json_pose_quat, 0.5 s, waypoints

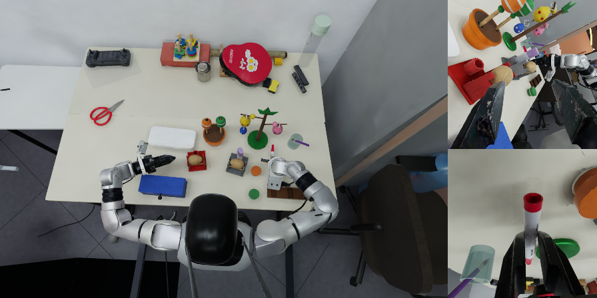R 303 -198 48, 35 -2 -94, 6 100 0, 13. L 269 193 161, 43 -89 -17, -39 -35 85, 49. Camera -5 -18 1004, 35 2 -94, 6 -100 0
{"right": {"position": [0.303, -0.198, 0.048], "rotation": [0.176, 0.030, 0.984, -0.006], "gripper": 0.013}, "left": {"position": [0.269, 0.193, 0.161], "rotation": [0.567, 0.766, -0.032, 0.301], "gripper": 0.049}}

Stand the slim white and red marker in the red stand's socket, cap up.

{"right": {"position": [0.307, -0.122, 0.127], "rotation": [0.288, -0.166, 0.943, -0.007], "gripper": 0.000}, "left": {"position": [0.287, 0.089, 0.189], "rotation": [0.632, 0.701, -0.164, 0.289], "gripper": 0.036}}
